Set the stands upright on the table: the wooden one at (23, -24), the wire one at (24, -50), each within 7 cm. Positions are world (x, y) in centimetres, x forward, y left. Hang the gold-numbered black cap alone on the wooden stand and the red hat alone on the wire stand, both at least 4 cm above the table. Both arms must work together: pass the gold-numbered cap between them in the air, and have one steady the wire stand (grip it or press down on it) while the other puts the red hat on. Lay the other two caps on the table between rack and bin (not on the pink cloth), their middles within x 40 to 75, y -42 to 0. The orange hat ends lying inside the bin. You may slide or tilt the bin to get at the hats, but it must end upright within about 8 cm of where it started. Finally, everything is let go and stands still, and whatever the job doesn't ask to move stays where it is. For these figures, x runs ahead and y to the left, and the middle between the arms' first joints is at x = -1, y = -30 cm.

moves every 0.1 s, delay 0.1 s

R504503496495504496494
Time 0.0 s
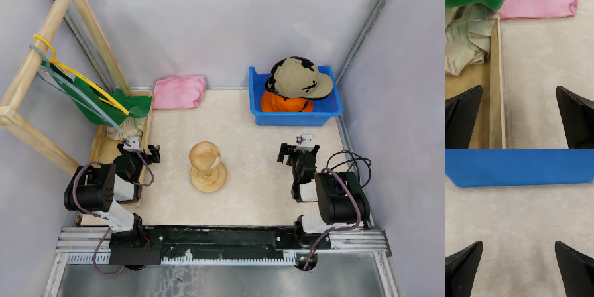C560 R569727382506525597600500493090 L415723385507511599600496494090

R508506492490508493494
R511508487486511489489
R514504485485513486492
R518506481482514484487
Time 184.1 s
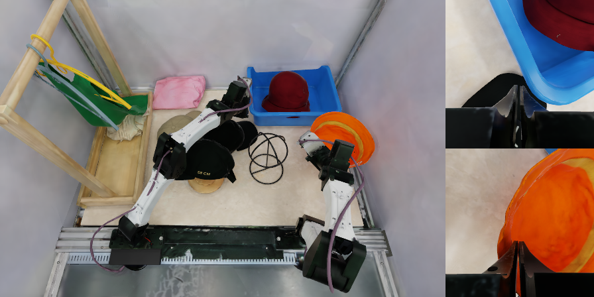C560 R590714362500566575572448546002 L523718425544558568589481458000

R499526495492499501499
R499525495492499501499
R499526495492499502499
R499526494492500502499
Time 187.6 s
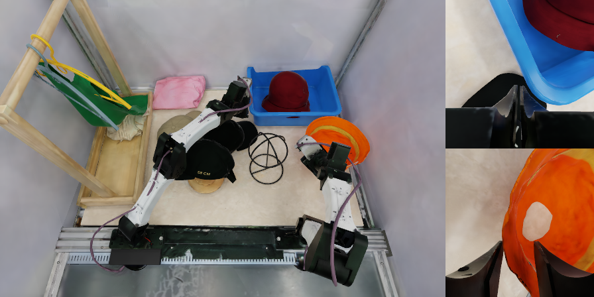C560 R589720361499571570572452550038 L523718425544558568589481458000

R500442497499502504500
R499460510494504509494
R498480520490506514494
R498495530488508518495
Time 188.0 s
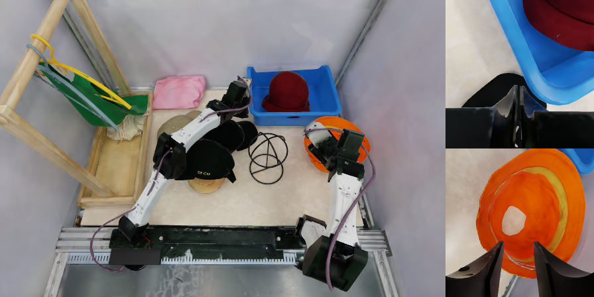C560 R591699364500567574573449546035 L523718425544558568589481458000

R497504523489507515500
R494502526492507515495
R494495530496507514495
R496493541496508515500
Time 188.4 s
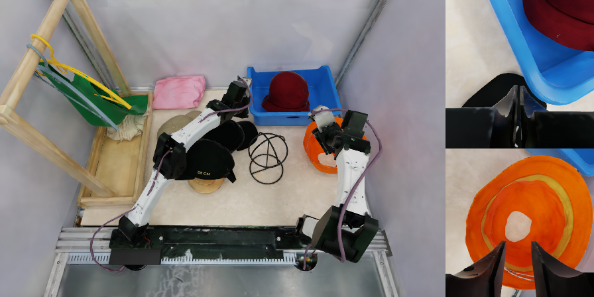C560 R592699371496574567581463545031 L523718425544558568589481458000

R496499534496507512500
R496502533496507512494
R495502534496507513494
R498501543496508514500
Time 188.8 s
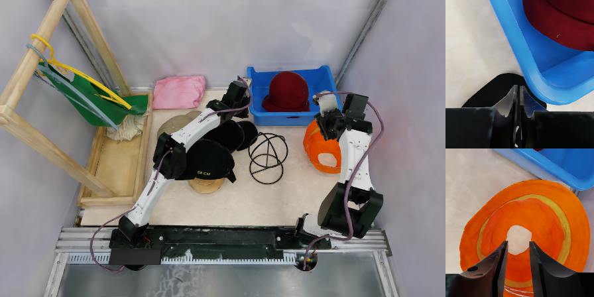C560 R592696384493575566588474539025 L523718425544558568589481458000

R497503535497507511500
R496507534497507512500
R495507534498507512500
R498505545499508513500
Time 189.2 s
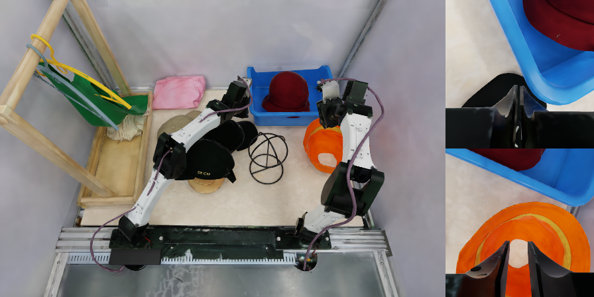C560 R594696395490576565593484533022 L523718425544558568589481458000

R497506536499506511500
R496509536499507511492
R495509537500507512492
R496507546501508513494
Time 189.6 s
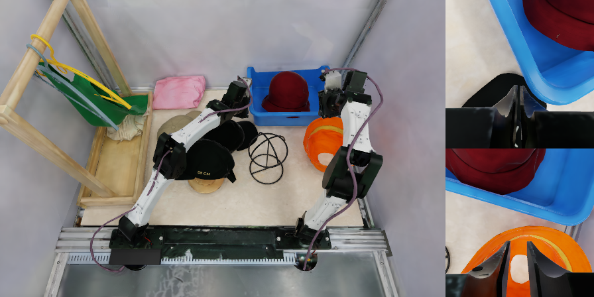C560 R595697407488575565596492526018 L523718425544558568589481458000

R496509538500506511500
R496511538500506512500
R495511539501507512500
R496511546502508513500
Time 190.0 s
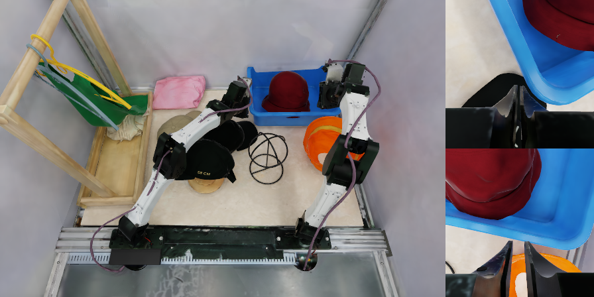C560 R596698419486573567598501519015 L523718425544558568589481458000

R495513536501506511500
R493523532500505510495
R491530529499504510495
R492527529500503508500
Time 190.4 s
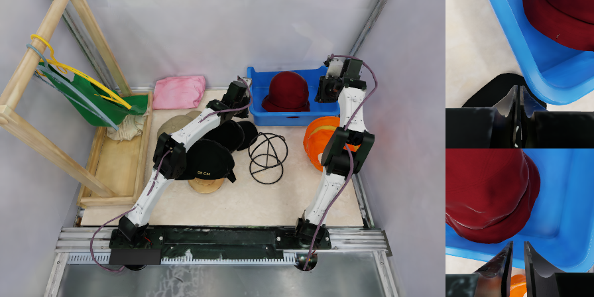C560 R596703428484572567599510513012 L523718425544558568589481458000

R491534526499502506500
R490539519498501504500
R488537517498500502500
R486537518498499501500
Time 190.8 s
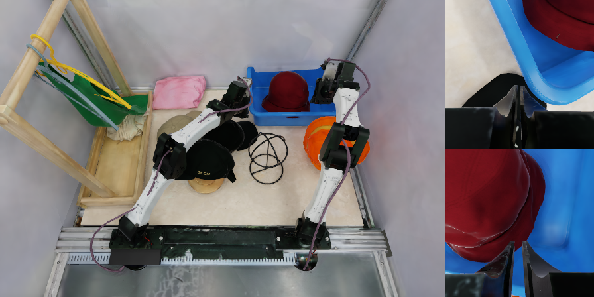C560 R595712433481574565598516510011 L523718425544558568589481458000

R485535519497499500500
R485530520497500499500
R487524521
R488521519
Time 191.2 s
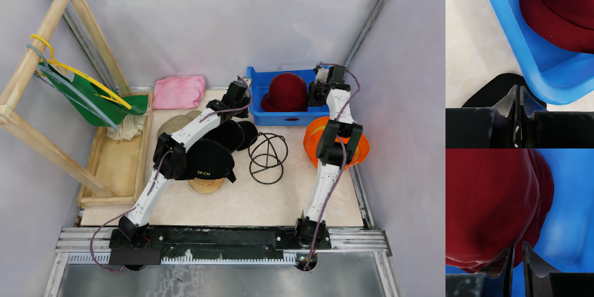C560 R591722438479576562598518511011 L523718425544558568589481458000

R489523517
R491526518
R502520518502504497500
R507516518503504496500
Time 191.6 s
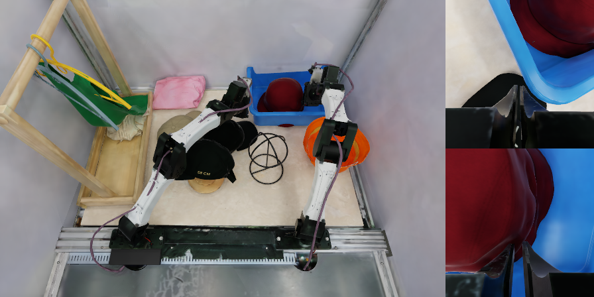C560 R588725441480576561598517510010 L523718425544558568589481458000

R510513517504505495500
R508509515504504495500
R509506514504504495500
R510505512504504496500
